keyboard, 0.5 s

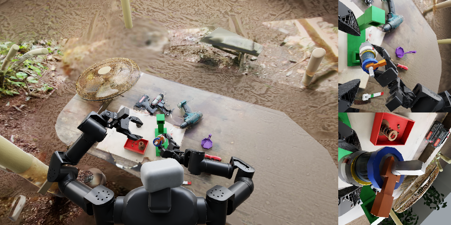R -32 1231 600, -55 40 73, 40 -64 66, 63. L -133 1060 567, 76 64 5, 7 0 -100, 84. Camera 1357, 2 83 55, 100 -2 0

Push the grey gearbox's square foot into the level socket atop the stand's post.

R> a2 r14 w8 i12 q11 l10 x42
